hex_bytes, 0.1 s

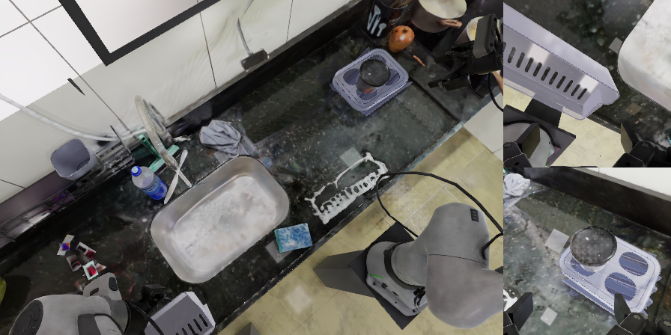R 543 769 560, -59 77 23, 38 1 93, 88. L -224 828 -117, 32 94 -10, 32 0 95, 88. Camera 1027, 0 95 32, 100 0 0

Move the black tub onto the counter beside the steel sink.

7C185287581080F7E20008007FB800800800800007
